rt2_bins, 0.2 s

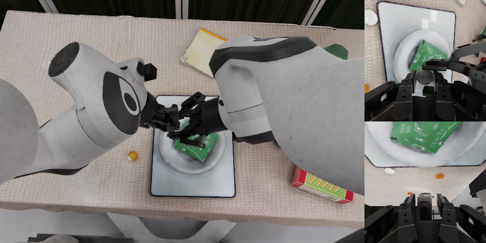R 339 -14 124, -3 76 -65, -100 -4 0, 37. L 341 3 124, 2 -47 -88, 3 -88 47, 27. Camera 82 -50 825, 36 3 -93, 7 -100 0

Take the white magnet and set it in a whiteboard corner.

0 128 128 127 128 128 128 201 128 128 128 128 128 128 254
